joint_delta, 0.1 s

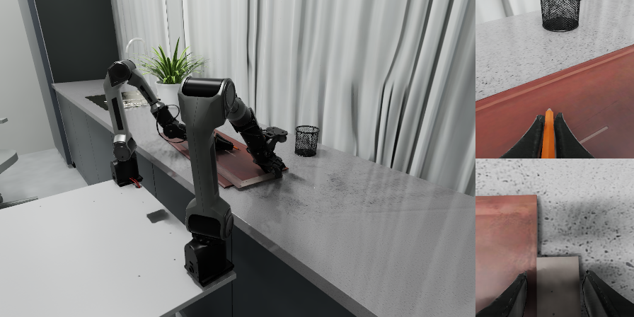R joints 31 85 -50 -30 37 56, 319 -167 20, 53 -5 -84, -8 -100 1, 40. L joints -35 89 -23 0 -42 1, 327 86 32, 82 -51 -27, -55 -83 -7, 6. Camera -288 -780 430, 55 73 -39, 80 -60 0

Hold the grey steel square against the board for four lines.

R500500500501501500507 L504502511500498496511
